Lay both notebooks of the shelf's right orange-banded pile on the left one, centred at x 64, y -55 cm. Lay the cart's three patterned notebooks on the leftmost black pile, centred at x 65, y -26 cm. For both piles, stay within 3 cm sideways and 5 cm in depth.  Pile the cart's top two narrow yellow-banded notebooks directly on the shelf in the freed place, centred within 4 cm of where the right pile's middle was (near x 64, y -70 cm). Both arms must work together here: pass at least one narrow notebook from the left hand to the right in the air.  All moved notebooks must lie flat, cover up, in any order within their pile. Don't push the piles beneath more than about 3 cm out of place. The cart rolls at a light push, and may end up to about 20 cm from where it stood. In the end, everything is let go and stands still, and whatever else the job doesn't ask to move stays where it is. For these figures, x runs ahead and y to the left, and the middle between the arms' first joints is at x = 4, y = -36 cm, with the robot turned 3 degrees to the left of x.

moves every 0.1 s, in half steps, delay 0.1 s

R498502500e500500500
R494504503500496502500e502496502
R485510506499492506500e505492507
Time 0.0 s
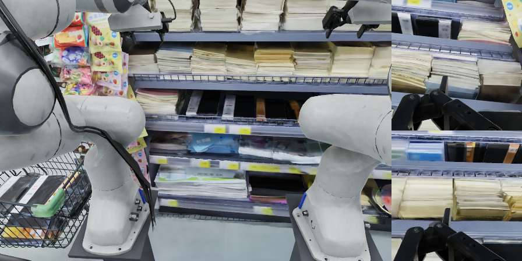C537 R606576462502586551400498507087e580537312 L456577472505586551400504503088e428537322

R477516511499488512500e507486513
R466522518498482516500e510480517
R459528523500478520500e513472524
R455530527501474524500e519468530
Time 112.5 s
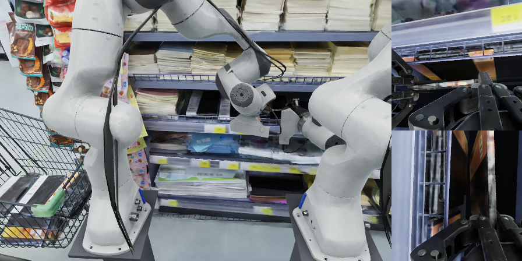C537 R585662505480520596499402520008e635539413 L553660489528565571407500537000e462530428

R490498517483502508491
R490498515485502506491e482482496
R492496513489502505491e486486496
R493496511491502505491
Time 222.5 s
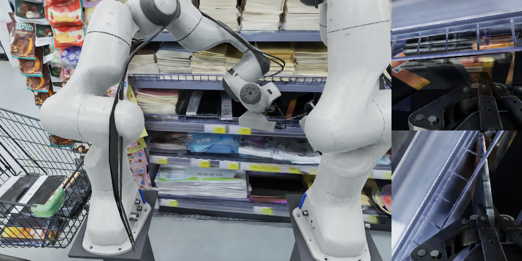C537 R605663497485536592452416525009e581526422 L563668510529563572407500537000e462548447

R520496488500494504491 L496524485
R528494485500496504491 L496524483
R536490482501494506491 L496524483
R542484483505492509491 L496524485
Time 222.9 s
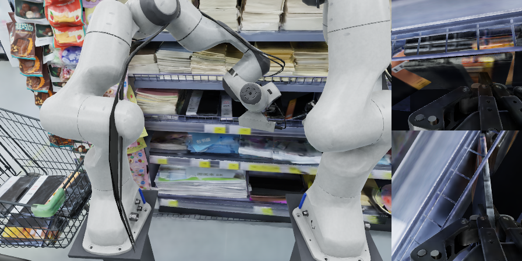C537 R605664497481537591451416524009e582526423 L563668510529563572407500537000e462548447

R548480484507488513491 L494506483
R550476488510488517491 L494490483
R547472494513486524491 L484480466
R540470499515486530491 L474472449
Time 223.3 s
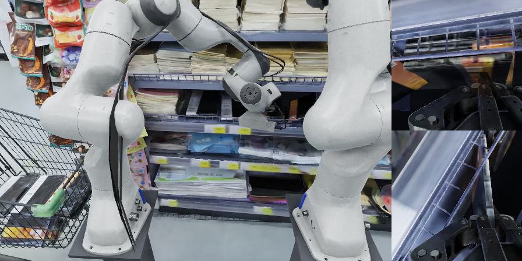C537 R610663494471535589452414519009e587528426 L563668510529563572407500537000e461548446

R534470500516486536491 L454460430
R530472500517486540491 L437450422
R524476501514492532491 L443450441
R514480504512492534491 L433438450
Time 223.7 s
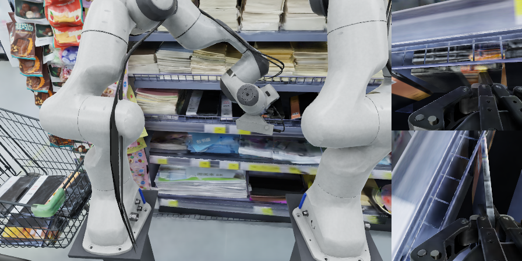C537 R613661493459525588464407510009e593534431 L559667502529565570407501537000e460544444

R501478506512492536491 L429428455
R497476506511494529491 L443434467
R493474507510496531491 L436430464
R489472507512496534491 L430428463
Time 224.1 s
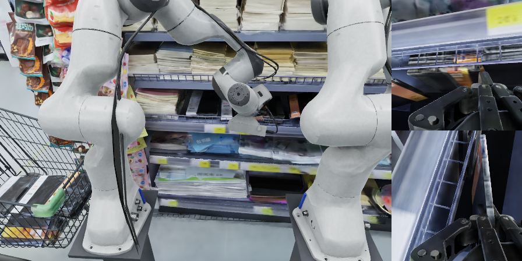C537 R612662493452517586477403506009e597541437 L551664496528566570407501537000e456536439

R493470507511498527491 L443436469
R485472508510500521491 L435434468506502501500
R475472509508500517491 L428432465506502501500
R479468510507502513491 L443440473506502501500
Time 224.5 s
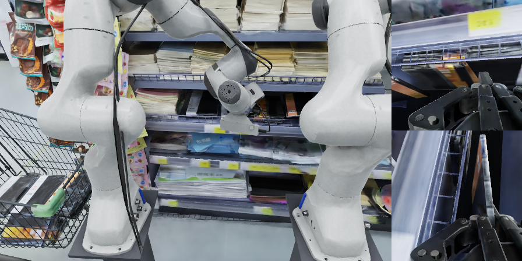C537 R609662493448510585486401504009e599544439 L544660492528566569407501536000e453530433

R471466511507504511491 L460446483508502499500
R464464512505506509491 L479454491508502499500
R454464513505508507491 L493464495508502499500
R446462514505510507491 L498470498506504499500
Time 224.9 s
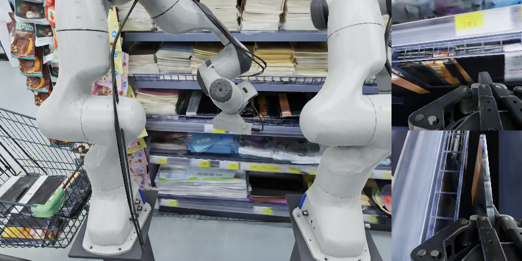C537 R602662494445508583490401503009e598545440 L537657488527566570407501536000e450524426

R440462513505510505491 L500472500506502499500
R440462513504510502491 L500474500
R440462515504510500491 L500480500
R448462514504512500491 L500488500
